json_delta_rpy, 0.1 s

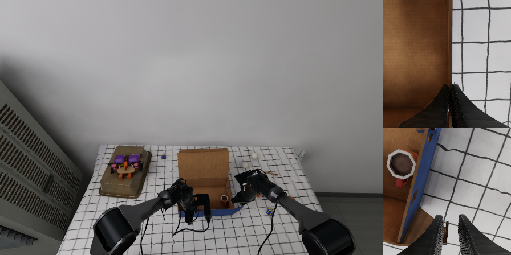R 263 -187 95, 7 4 -100, 38 -92 -1, 15. L 215 45 88, 1 -17 -99, -100 -6 -1, 3. Camera -67 48 936, 69 1 -73, 1 -100 0

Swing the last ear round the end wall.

{"right": {"position": {"x": -0.2, "y": -0.3, "z": -0.5}, "grip": 0.16}, "left": {"grip": 0.00}}
